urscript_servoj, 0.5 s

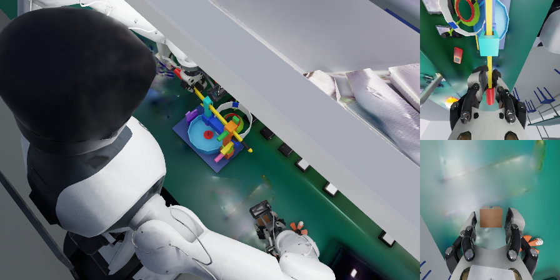R joints 49 -31 -110 -99 -45 -18 -25, 256 -399 26, 13 49 -86, 96 -27 0, 66. L joints -60 -76 44 -102 -31 -32 -55, 356 62 314, 0 -2 -100, -100 1 0, 8. Camera 54 -318 1131, 24 25 -94, 71 -70 0
servoj([0.8500, -0.5470, -1.9272, -1.7257, -0.7796, -0.3136, -0.4422]) # right
rq_move(116) # right
servoj([-1.0499, -1.3342, 0.7702, -1.7813, -0.5491, -0.5559, -0.9534]) # left
rq_move(238) # left

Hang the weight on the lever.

servoj([0.8506, -0.5454, -1.9290, -1.7272, -0.7744, -0.3105, -0.4399]) # right
rq_move(228) # right
rq_move(255) # left
